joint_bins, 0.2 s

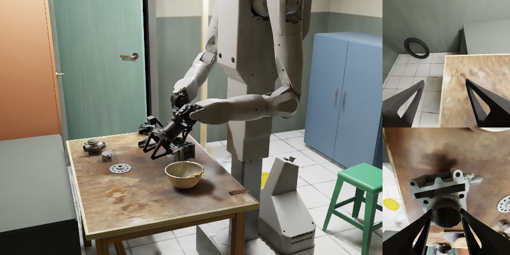R joints 1 -34 45 101 56 -40 73, 323 -129 126, 0 -1 -100, 100 6 0, 58. L joints -5 8 0 -96 0 39 0, 606 273 266, 79 5 -60, -2 -99 -12, 89. Torso joints -100. Base. Camera 1047 1623 883, -39 -86 -34, -91 41 0

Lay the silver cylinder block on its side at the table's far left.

128 128 128 128 128 128 128 50 128 128 128 128 128 128 128 140 128 128 128 128
